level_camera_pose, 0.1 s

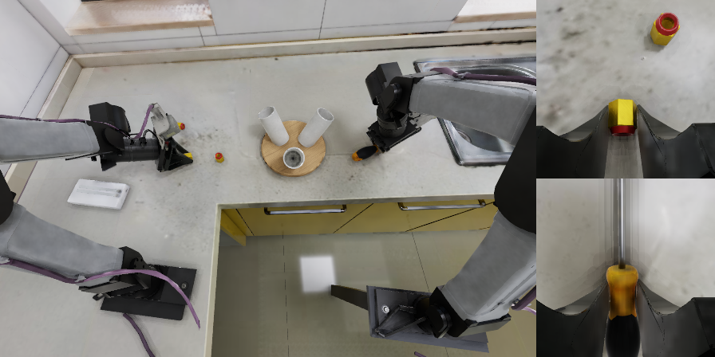R 299 538 336, 46 86 21, 41 0 -91, 24. L -261 532 313, 74 57 36, 45 -2 -89, 24. Camera 555, -4 91 41, 100 5 0
R575634334546586521541500409024 L435633328574557536545498411024

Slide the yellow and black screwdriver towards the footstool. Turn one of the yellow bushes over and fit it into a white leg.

R575634335546586521541500409000 L437634327579550535540501409000
